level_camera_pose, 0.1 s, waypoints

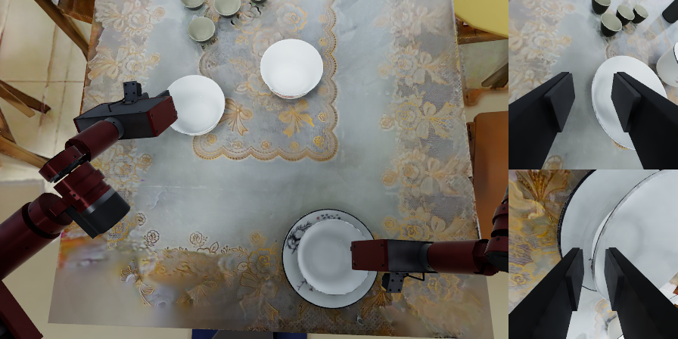R 181 699 15, -34 94 2, -94 -34 3, 21. L -219 694 318, 23 71 66, 96 -27 -4, 37. Camera 787, -3 97 24, 100 3 0
R545675254466594502406466503021 L445674330523571566596473496037

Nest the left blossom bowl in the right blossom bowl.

R547669254466594503406466503024 L447679331523571566596473497024
